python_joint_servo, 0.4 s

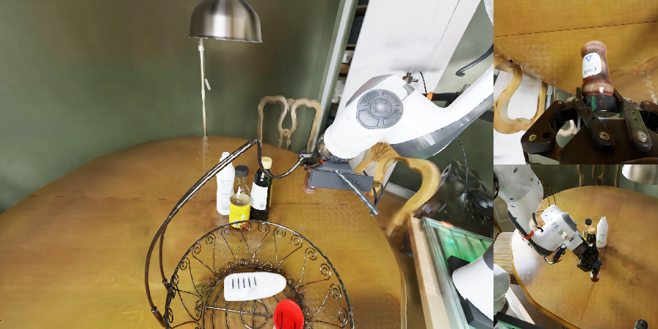R joints 26 -3 -29 -153 -85 142 135, 448 -113 146, 30 -61 -73, 90 44 0, 47. Camera 364 487 461, 42 -76 -50, -85 -52 6
arm.servo_j([0.454, -0.050, -0.502, -2.663, -1.482, 2.476, 2.357])
arm.gripper.move(0.047)

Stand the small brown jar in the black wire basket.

arm.servo_j([0.507, -0.241, -0.436, -2.735, -1.497, 2.460, 2.192])
arm.gripper.move(0.006)
